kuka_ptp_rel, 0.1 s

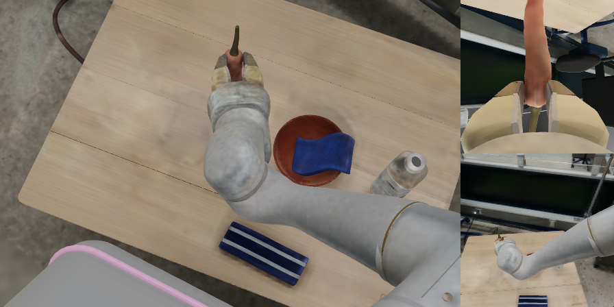R joints 12 20 54 123 -110 44 -59, 561 170 270, 76 42 -49, -48 88 0, 25. Camera 149 -7 1310, 25 11 -96, 41 -91 0

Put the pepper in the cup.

PTP_REL {A1 -0.21, A2 0.73, A3 0.26, A4 0.37, A5 -1.13, A6 0.61, A7 0.90}
GRIP(0.0)
